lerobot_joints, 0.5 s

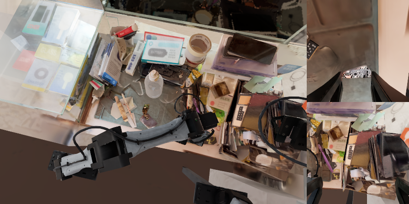R joints -12 76 99 -83 -5 -12, 277 -354 333, 50 -2 -87, 2 -100 3, 98. L joints -61 139 118 -69 0 39, 228 -96 30, 0 2 -100, -99 17 1, 41. Camera 151 0 776, 24 5 -97, 20 -98 0
{"right_j1.pos": -12.4, "right_j2.pos": 76.1, "right_j3.pos": 98.9, "right_j4.pos": -82.9, "right_j5.pos": -5.1, "right_j6.pos": -12.3, "right_grip.pos": 100, "left_j1.pos": -60.8, "left_j2.pos": 139.4, "left_j3.pos": 117.5, "left_j4.pos": -69.1, "left_j5.pos": -0.4, "left_j6.pos": 38.9, "left_grip.pos": 41}

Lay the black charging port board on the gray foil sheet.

{"right_j1.pos": -12.4, "right_j2.pos": 76.1, "right_j3.pos": 98.9, "right_j4.pos": -82.9, "right_j5.pos": -5.1, "right_j6.pos": -12.3, "right_grip.pos": 100, "left_j1.pos": -56.8, "left_j2.pos": 125.5, "left_j3.pos": 102.5, "left_j4.pos": -68.2, "left_j5.pos": -0.1, "left_j6.pos": 14.8, "left_grip.pos": 30}
